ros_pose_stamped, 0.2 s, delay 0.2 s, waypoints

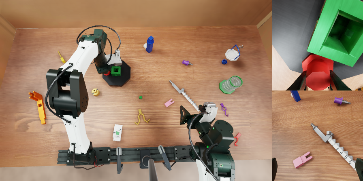R 198 -223 123, 87 18 -47, 8 -97 -23, 95. L 429 190 53, 2 -2 -100, -94 -34 -1, 26. Camera 61 25 785, 32 0 -95, -2 -100 -1
right_pose: {position: {x: 0.1981, y: -0.2231, z: 0.1232}, orientation: {x: -0.856, y: 0.024, z: -0.502, w: 0.119}}
right_gripper: {position: 0.0949}
left_pose: {position: {x: 0.4289, y: 0.1897, z: 0.0532}, orientation: {x: 0.819, y: -0.574, z: 0.011, w: 0.002}}
left_gripper: {position: 0.0260}

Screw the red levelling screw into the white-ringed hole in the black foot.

right_pose: {position: {x: 0.1982, y: -0.2231, z: 0.1238}, orientation: {x: -0.856, y: 0.024, z: -0.503, w: 0.119}}
right_gripper: {position: 0.0950}
left_pose: {position: {x: 0.4290, y: 0.1898, z: 0.0532}, orientation: {x: 0.808, y: -0.589, z: 0.011, w: 0.002}}
left_gripper: {position: 0.0134}
